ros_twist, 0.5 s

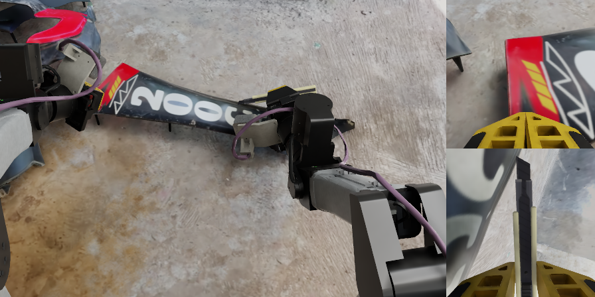R 460 -172 88, 88 13 -45, 39 32 86, 15. L 473 169 82, 58 -47 -67, -59 -81 5, 0. Camera 4 11 856, 42 -9 -91, -4 -100 8

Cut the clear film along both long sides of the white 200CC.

right_twist: {linear: {x: -0.007, y: -0.029, z: -0.004}, angular: {x: 0.02, y: -0.01, z: -0.02}}
right_gripper: {position: 0.000}
left_twist: {linear: {x: 0.000, y: -0.001, z: 0.000}, angular: {x: 0.00, y: 0.00, z: 0.00}}
left_gripper: {position: 0.000}
